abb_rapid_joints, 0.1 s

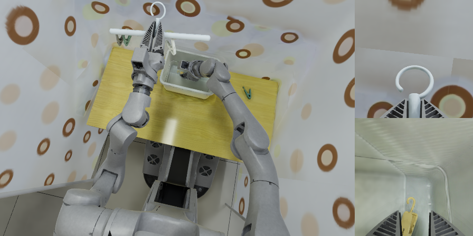R joints -23 -6 -73 -44 3 -21 46, 682 86 58, 30 43 -85, 95 -5 31, 35. L joints 83 9 9 -147 -25 52 31, 635 180 467, 100 3 1, 3 -99 11, 14. Camera 177 7 1087, 22 5 -97, 21 -98 0
T_ROB_R: MoveAbsJ [-22.6,-6.0,-72.5,-43.5,3.0,-21.2,45.6], vmax, fine, tool0;
T_ROB_R: g_MoveTo 34.6;
T_ROB_L: MoveAbsJ [83.2,8.7,8.9,-146.6,-24.9,51.8,30.9], vmax, fine, tool0;
T_ROB_L: g_MoveTo 14.2;

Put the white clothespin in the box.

T_ROB_R: MoveAbsJ [-23.7,-10.6,-70.5,-54.7,4.1,-27.8,44.7], vmax, fine, tool0;
T_ROB_R: g_MoveTo 35.8;
T_ROB_L: g_MoveTo 0.0;
